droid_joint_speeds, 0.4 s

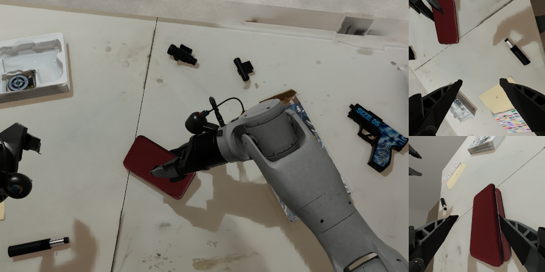R joints -72 -63 57 -90 29 58 47, 365 38 54, -3 80 -60, 68 -42 -60, 82. L joints -47 4 56 -132 11 9 -70, 319 275 168, 26 -8 -96, -81 52 -26, 82. Camera 85 -14 865, 39 -5 -92, -3 -100 4

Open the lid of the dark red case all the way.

[0.03, 0.32, -0.38, -0.67, 1.03, 0.01, -1.22, 0.01, 0.00, 0.00, 0.00, 0.00, 0.00, 0.00, 0.00, 0.00]
